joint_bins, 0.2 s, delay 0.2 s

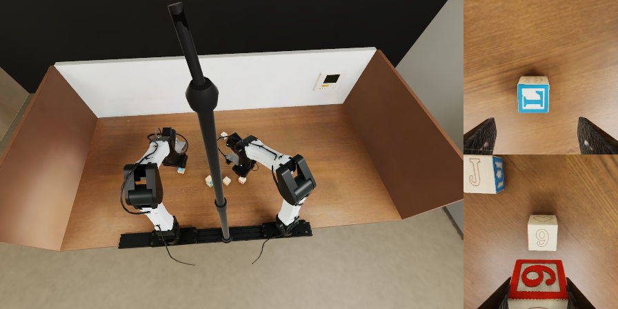R joints 32 97 71 -62 -1 -14, 257 -83 102, 0 1 -100, 73 -69 -1, 30. L joints -1 100 67 -49 2 12, 338 236 80, 15 -5 -99, -23 -97 1, 61. Camera -171 0 995, 52 -3 -86, -7 -100 0

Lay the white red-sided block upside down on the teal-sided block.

128 129 129 128 128 128 49 128 128 128 128 128 129 158
